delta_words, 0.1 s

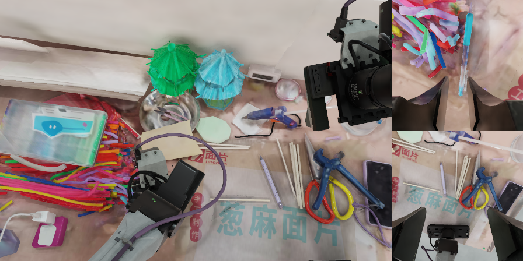R 242 495 251, -11 89 44, 98 2 22, 87. L -100 750 138, -30 85 43, 93 16 34, 26. Camera 798, 0 91 41, 100 0 0

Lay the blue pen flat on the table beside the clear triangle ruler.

R right 0 L right 1 down 28 away 1 tipaway 0 close 1
